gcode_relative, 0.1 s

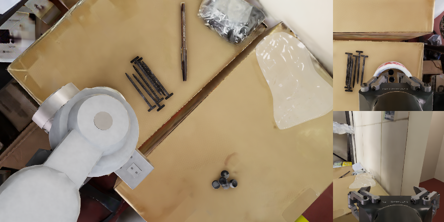R 420 -342 180, 93 26 -28, 27 -96 1, 102. L 549 210 26, 0 0 -100, -71 70 0, 22. Camera 593 151 720, -3 -7 -100, 2 -100 7

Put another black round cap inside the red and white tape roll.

T2 G91 G1 X-3.7 Y-9.2 Z17.4 A-0.7 B0.0 C3.2 S29.0
